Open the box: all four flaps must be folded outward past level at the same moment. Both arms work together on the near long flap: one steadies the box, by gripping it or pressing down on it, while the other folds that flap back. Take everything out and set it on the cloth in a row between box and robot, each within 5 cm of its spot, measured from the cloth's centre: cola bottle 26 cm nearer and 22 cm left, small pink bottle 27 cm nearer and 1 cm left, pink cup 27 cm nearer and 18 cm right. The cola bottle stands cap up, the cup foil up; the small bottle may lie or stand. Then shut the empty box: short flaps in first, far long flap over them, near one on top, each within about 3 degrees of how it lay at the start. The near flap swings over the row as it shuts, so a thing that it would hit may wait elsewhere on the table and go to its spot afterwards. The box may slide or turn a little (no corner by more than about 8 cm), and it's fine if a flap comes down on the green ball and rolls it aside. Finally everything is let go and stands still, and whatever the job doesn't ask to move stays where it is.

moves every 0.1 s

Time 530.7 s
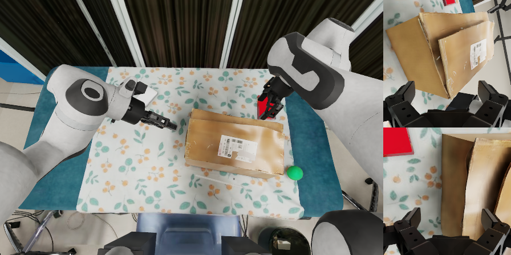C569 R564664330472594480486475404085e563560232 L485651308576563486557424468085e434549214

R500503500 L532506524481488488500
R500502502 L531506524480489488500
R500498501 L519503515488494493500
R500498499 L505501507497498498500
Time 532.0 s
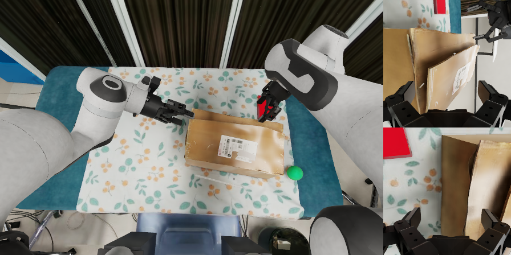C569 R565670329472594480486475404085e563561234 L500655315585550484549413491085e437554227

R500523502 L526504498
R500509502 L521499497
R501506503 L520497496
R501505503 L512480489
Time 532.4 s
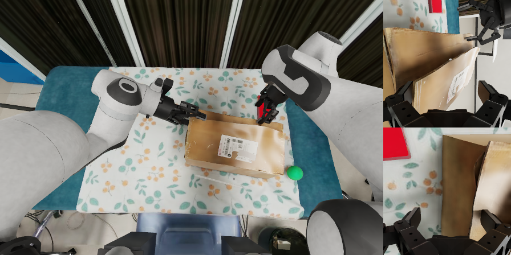C569 R564673329472594479486475404085e563562235 L509654314585550484549413491085e439554225

R501504503 L504463482
R501504503 L495453472
R501504503 L493458466
R501504503 L492470460
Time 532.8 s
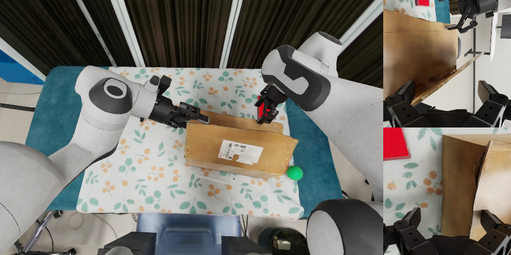C569 R564673329472594479486475404085e563562235 L508638303585550484549413491085e437548209

R501504503 L492475457
R501504503 L491483452
R501504503 L490490450
R501504503 L490502449
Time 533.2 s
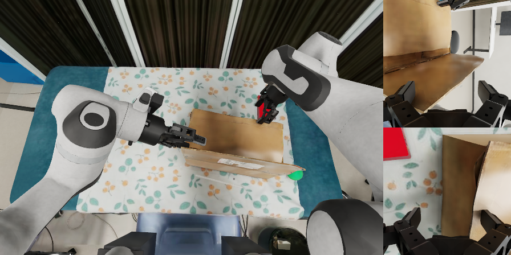C569 R564673329472594479486475404085e563562235 L505631284585550484549413491085e433546189

R501504503 L491508449
R501504503 L486510468
R501504503 L480508488
R501504503 L472503513502500500500
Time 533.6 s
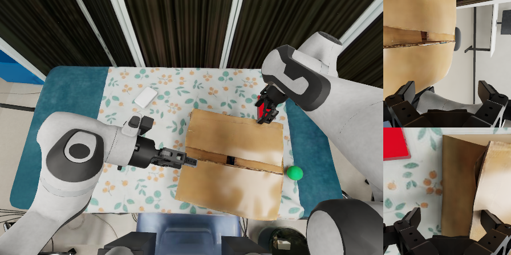C569 R564673329472594479486475404085e563562235 L498635274585550485550414491085e431547177

R501504503 L470500522502502500500
R501499503 L483500523508504503500
R500495503 L496504517514505505500
R504483499502498499500 L514509508520506508500
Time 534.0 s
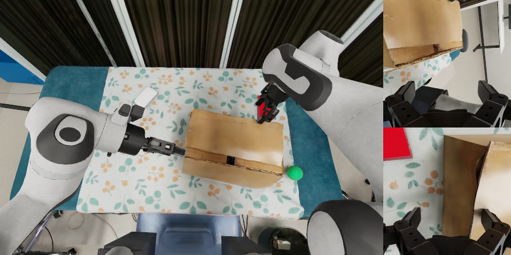C569 R565672330472594480486476404085e563562234 L493636282581557489553419474085e431547182

R507473495502496498500 L521512504524508510500
R528475484503489495500 L525513502525510512500
R547485477504482492500 L525513503524510512500
R558495472504479491500 L523513504524511513500
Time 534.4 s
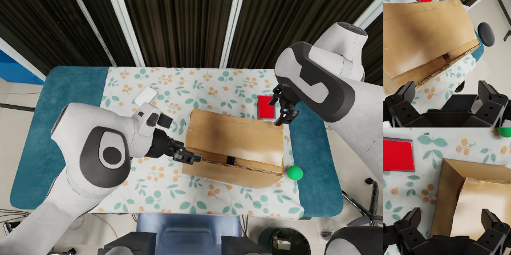C569 R579663323484597481503481402085e564557226 L503641284569572501558445440085e433547178

R554493474504479491500 L523513504523511513500
R552489475503479491500 L523513504522512514500
R553490475502480490500 L522514505522513515500
R554492474500480490500 L523514506521513516500
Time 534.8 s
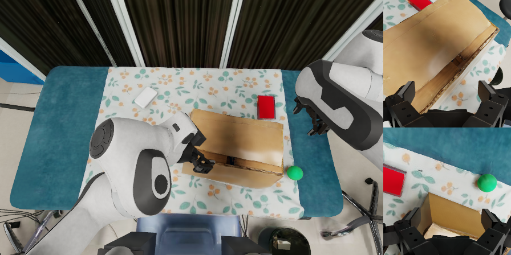C569 R601659313503598482531482407085e566552217 L512646286554583515552481416085e436547179

R553492475499479490500 L524512506520514516500
R553490475499479491500 L523512505519514517500
R554490475498479491500 L522513506518514518500
R531495484499488495500 L522513506517514519500
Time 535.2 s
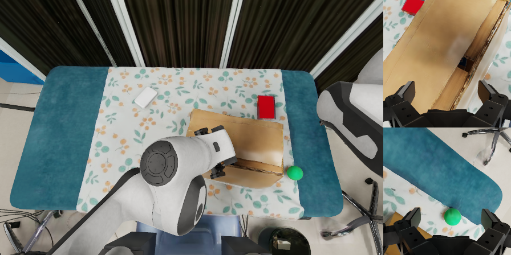C569 R623655303521596484553475419085e567550210 L523651287537588529531518406085e443547184

R507500497500497498500 L523512507516514520500
R495501504 L522512508516514520500
R499500502 L523512508515514521500
R503500500 L521512507513512520500
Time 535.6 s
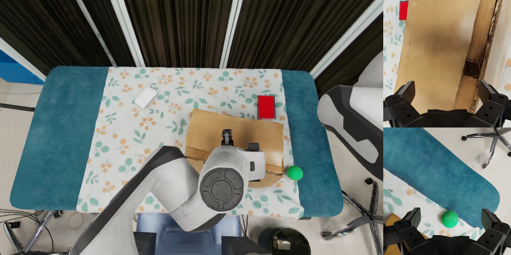C569 R623655303522596484554475420085e567550209 L532656289519589542501543410085e450548190

L513507506508507513500
L513507504507507512500
L508506503505507510500
L506503502503502505500
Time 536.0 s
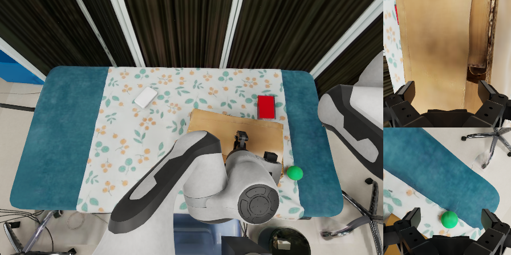C569 R623655303522596484554474420085e567550210 L537658290510587549484550415085e454549196

L500499503
L497502500
L498502499
hold
hold
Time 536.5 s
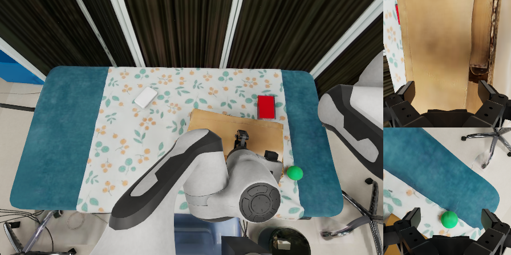C569 R623655303522596484554474420085e567550210 L537658291509587549484550415085e453549197

hold
hold
hold
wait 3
L501506503
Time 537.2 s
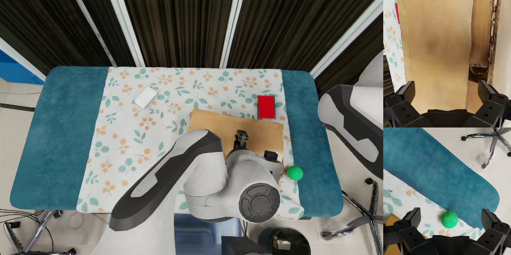C569 R623655303522596484554474420085e567550210 L537658291509587549484550415085e454549196

L502507505
L504511509
L504512511
L504518510
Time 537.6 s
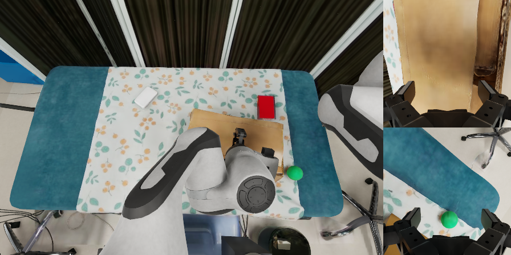C569 R623655303522596484554474420085e567550210 L537664294509587549484550415085e459551198

L505515509
L505511510
L502503508
L502498503
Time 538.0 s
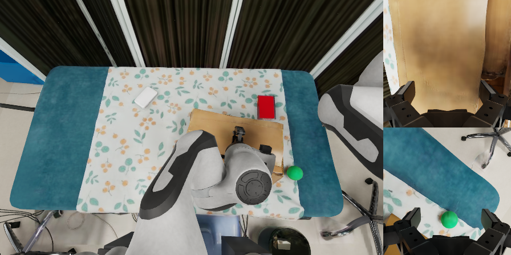C569 R623655303522596484554474420085e567550210 L538668298509587549484550415085e466553197

L503484501
L502474504
L502461512
L503457518
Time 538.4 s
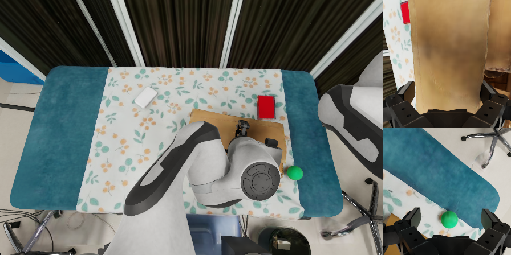C569 R623655303522596484554474420085e567550210 L539657301510586549485550415085e460551199

L504456525
L506457528
L507462536
L508467541
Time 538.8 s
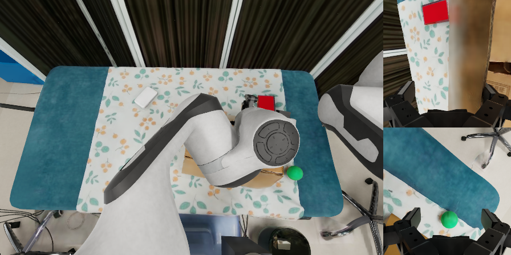C569 R623655303522596484554474420085e567550210 L541640314510586549485550415085e460552201

L510477546
L512480548
L512487551
L512493552
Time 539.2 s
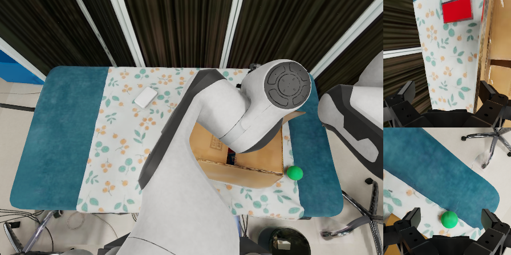C569 R623655303522596484554474420085e567550210 L544633334509586550484551415085e474559207

L512505550
L512511549
L493507527
L475500507
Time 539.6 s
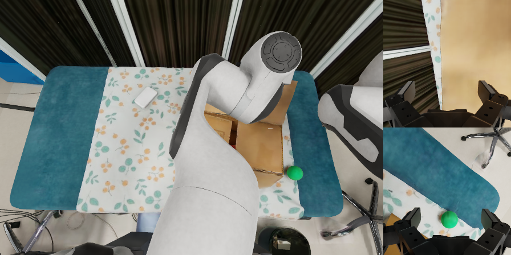C569 R623655303522596484554474420085e567550210 L544638350508587549484550415085e482568216

R490501502499497499500 L456491483
R481501503499495498500 L448490476
R460502506497489494500 L446491473
R447502507496485492500 L448490473
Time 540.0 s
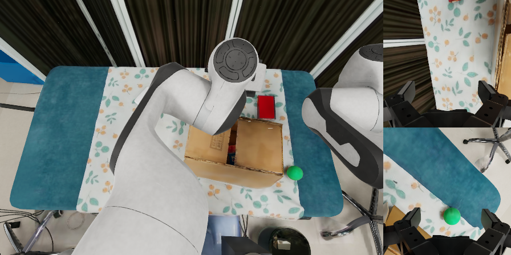C569 R612656305528595484562469428085e564550209 L523634342509587549484550415085e467556209

R439503508496484491500 L448490474
R442503508495485491500 L461492479
R471500503497492494500 L474495486
R493499500 L485494493e502498483
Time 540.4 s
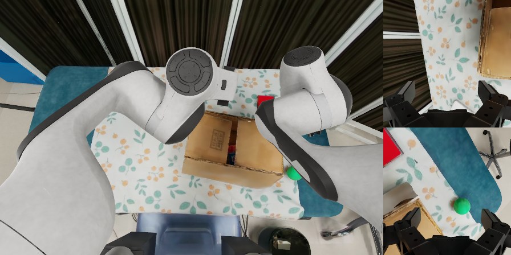C569 R592657308540591485570460441085e560549209 L509632335510587549484550415085e448549205

R486500503497494497500 L476495487e522500464
R481501504498493497500 L475496486
R456502507496490494500 L463496482
R457501508494487492500 L454495480
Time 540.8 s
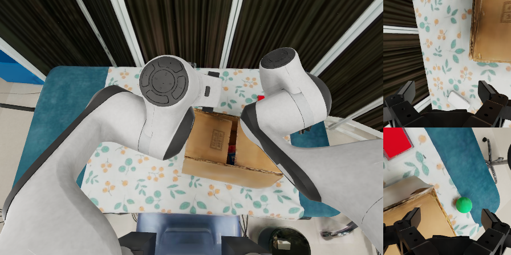C569 R581658310546588486575453453085e557550211 L496629329509586549484550415085e454549192

R444502511492485491500 L444491474
R438503511492486491500 L449494472
R446502511492487491500 L450495474
R448501512491487491500 L447495475
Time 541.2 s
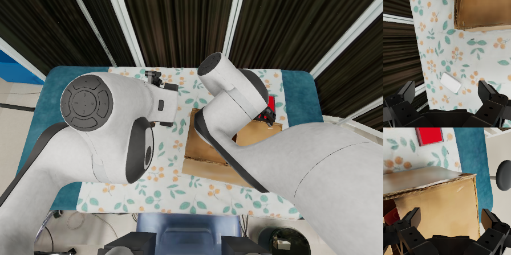C569 R556659314559579487576439476085e550553219 L474626319509586550485551415085e454550175

R444502511490487490500 L448494474
R468500508494493494500 L472498483
R493498504 L493501494
R511497501 L507503501
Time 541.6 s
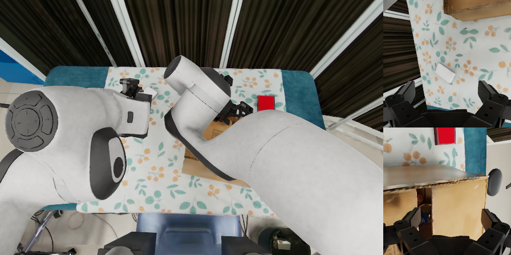C569 R545660317566574487573433487085e545558227 L464624313509586550484551415085e452552167

R504498499 L501502502
R497500498 L498502501
hold
R502499500
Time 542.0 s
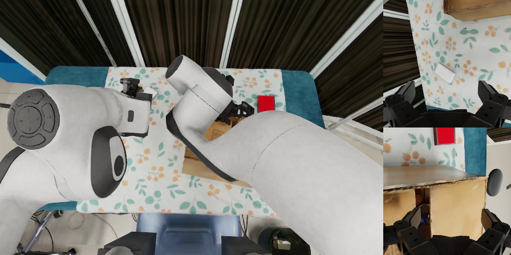C569 R545660316566574487573433487085e545557226 L463625314509586549484550415085e452552167

hold
hold
hold
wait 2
R507507498
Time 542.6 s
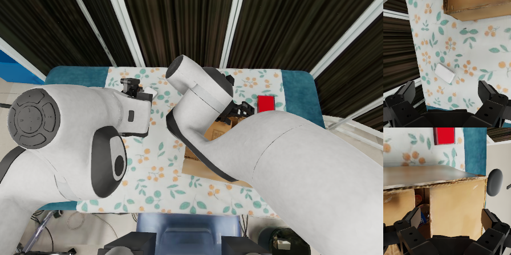C569 R546660316566574487573433487085e546557226 L463625314509587549484550415085e452552167

R513514497
R516519496
R515518497
R513516497
